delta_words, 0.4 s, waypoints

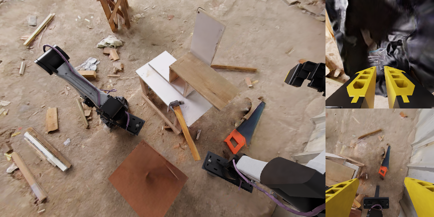R 425 394 235, 20 88 42, 90 1 -44, 94. L -369 908 344, 1 100 -2, 95 -2 -30, 16. Camera 692, -2 92 39, 100 3 0

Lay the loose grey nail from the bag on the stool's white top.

L left 2 down 13 away 2 tipaway 1 ccw 1 close 1
